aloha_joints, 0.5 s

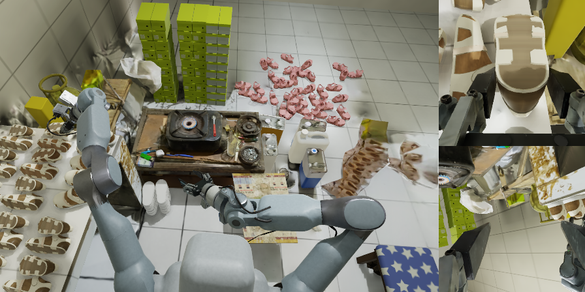R joints 66 58 -80 130 -39 -7 -36, 420 150 394, 60 70 -39, -69 70 19, 70. L joints -67 -63 154 -38 153 16 -67, 592 717 401, 5 71 -71, 100 -7 0, 46. Camera -80 5 1338, 57 3 -82, 9 -100 3
[-1.163, -1.096, 2.682, -0.671, 2.667, 0.272, -1.168, 0.45, 1.157, 1.009, -1.403, 2.274, -0.685, -0.124, -0.629, 0.69]

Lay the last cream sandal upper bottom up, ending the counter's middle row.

[-1.161, -1.088, 2.683, -0.696, 2.669, 0.258, -1.151, 0.61, 1.157, 1.009, -1.403, 2.274, -0.685, -0.124, -0.629, 0.71]
